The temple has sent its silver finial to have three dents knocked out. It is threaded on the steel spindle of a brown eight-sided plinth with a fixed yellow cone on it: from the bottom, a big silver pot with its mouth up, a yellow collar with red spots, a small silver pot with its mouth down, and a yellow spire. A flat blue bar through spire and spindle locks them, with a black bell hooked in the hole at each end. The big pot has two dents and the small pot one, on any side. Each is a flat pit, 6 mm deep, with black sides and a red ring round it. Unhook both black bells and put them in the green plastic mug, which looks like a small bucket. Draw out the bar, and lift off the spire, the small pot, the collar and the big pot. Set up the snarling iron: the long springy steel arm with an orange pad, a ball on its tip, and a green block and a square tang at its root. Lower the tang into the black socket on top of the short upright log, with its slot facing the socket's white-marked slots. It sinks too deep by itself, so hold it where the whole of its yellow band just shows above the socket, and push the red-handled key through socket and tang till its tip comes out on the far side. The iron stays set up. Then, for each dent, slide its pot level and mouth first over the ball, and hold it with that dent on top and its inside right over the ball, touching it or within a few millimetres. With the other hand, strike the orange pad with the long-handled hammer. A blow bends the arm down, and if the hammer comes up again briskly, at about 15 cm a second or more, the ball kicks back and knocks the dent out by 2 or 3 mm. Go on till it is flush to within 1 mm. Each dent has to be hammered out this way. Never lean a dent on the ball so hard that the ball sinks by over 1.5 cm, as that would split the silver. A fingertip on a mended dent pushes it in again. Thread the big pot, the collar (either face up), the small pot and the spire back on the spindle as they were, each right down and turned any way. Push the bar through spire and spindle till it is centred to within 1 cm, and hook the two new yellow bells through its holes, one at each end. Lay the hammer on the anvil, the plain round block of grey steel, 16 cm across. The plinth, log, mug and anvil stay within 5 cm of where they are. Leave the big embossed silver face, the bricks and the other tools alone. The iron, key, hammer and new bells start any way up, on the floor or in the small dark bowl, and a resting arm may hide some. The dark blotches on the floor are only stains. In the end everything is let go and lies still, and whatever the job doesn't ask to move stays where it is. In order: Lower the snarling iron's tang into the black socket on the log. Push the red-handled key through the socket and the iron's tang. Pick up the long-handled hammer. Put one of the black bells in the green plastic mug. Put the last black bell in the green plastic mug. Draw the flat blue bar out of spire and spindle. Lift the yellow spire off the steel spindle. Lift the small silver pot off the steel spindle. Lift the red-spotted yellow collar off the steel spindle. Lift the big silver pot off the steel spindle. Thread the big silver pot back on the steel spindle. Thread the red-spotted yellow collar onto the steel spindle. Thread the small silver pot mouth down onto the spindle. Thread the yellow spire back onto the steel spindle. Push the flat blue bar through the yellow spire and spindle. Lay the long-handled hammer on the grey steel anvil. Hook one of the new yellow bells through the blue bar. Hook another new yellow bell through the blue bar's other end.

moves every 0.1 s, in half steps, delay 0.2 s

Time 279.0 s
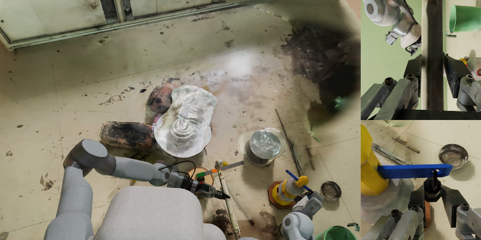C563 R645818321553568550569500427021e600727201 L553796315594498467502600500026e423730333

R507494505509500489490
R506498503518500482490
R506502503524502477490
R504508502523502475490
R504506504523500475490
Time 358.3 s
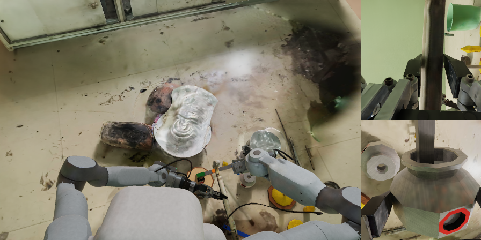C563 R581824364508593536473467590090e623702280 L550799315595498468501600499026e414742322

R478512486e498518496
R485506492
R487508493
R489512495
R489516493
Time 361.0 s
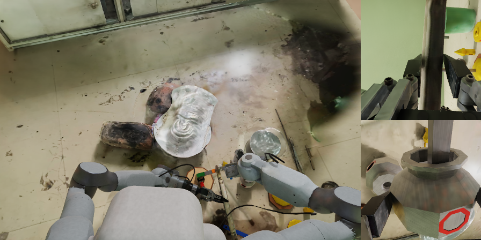C563 R575829362508593536472468590090e621707282 L554812314594497466503600499026e419746319

R504498504 L449306494
R504498504 L478372499e415448516
R504498504 L525492491503504492490
R502500502 L529616493
R502502502 L520654514
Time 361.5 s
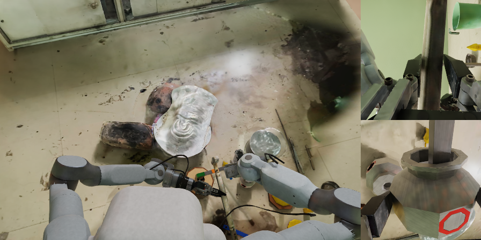C563 R575830362508593535472468590090e621708281 L551794314594497466503600500026e411741321

L508600517
L497542512
L470406505
L449302494
Re501510490 L478366499499500494490e413450514
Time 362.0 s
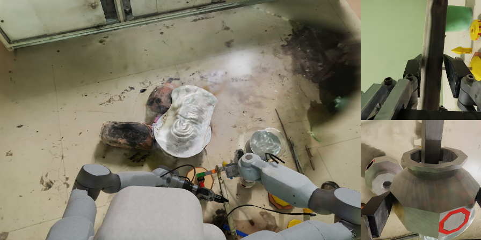C563 R575830362508593535472468591090e621708281 L552810314594501467499600499027e422749318

Re501512490 L525488491501504490490e526518495
L519554488
L499538506
L497504512
L499498506
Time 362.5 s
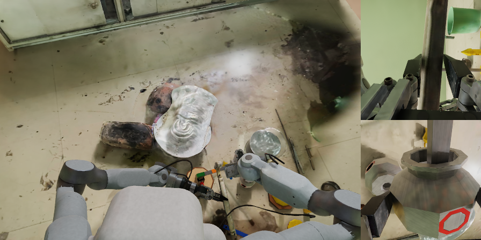C563 R575830362508593535472468590090e621709280 L550799314594498467501600499027e413744319

L499498506
L499498506
L499498506
L498498504
hold
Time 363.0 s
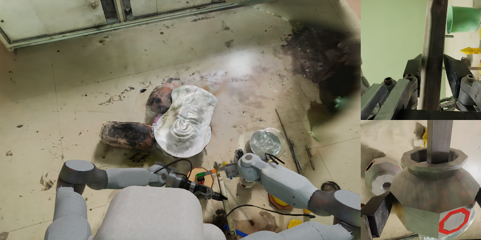C563 R575830362508593535472468590090e621709280 L550799314594498467502600500027e412744319

hold
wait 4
R504488502
R508476501
R517470510
R524470515
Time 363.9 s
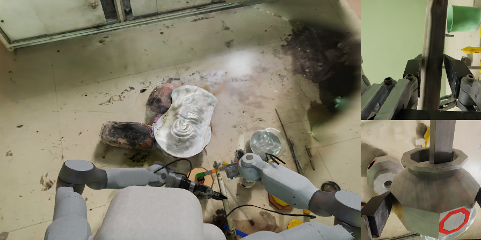C563 R577828361508593535472469591090e622708279 L550799315594498467502600500027e412744319

R546482519
R563492523
R571494524502502504490
R569490524503502508490e510490469
R560472517505506526490e516478448
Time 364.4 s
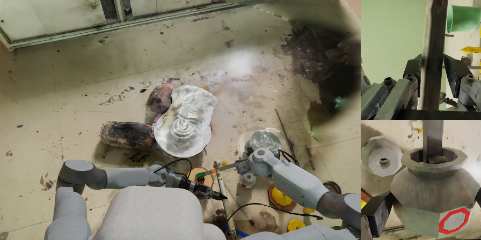C563 R588825365506593535472468590090e625703274 L550799315594498467502600500027e412744319

R548456511507508543490
R555444508508510551490
R555442510509512557490
R561444509509514557490
R565446507507514558490
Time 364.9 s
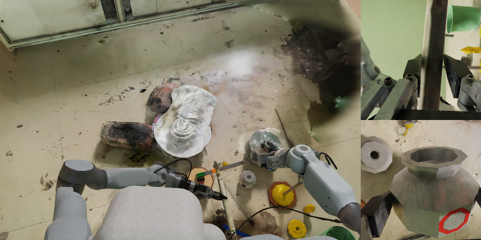C563 R598813368470586540493456590090e628698263 L550799315594498467502600500026e412744319

R565448503506518556490
R566450498506522554490
R559456489506528552490
R557462485506532550490
R551466472503534548490
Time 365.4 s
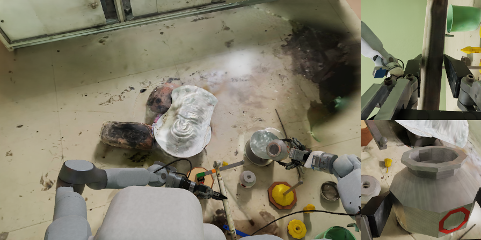C563 R611796368438557554533456584090e628698259 L550799315594498467502600500026e412744319

R549460472504542550490
R548464466503546544490
R542468461502544538490
R529474456504548536490
R525476453504552532490
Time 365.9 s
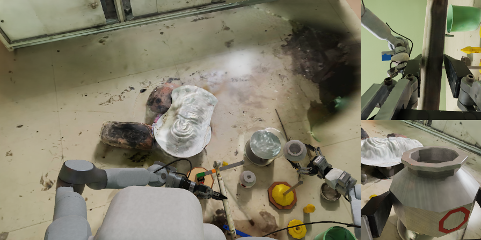C563 R625785361446529579576476561090e628701247 L550799315594498467502600500026e412744319

R522480445503560530490e491456408
R525478437503570530490e481460387
R519488421503578524490e466474363
R516496410502584520490e450494347
R506494413504576514490e439512358
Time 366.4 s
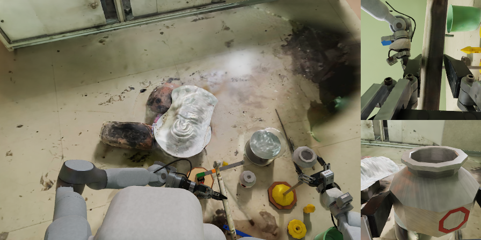C563 R632784352481519596597491521090e625697229 L550799315594498467502600500026e412744319

R490492435505560509490
R486492467505536507490
R486498481503520506490e449546437
R493498493500510504490e458540450
R498492500502506504490
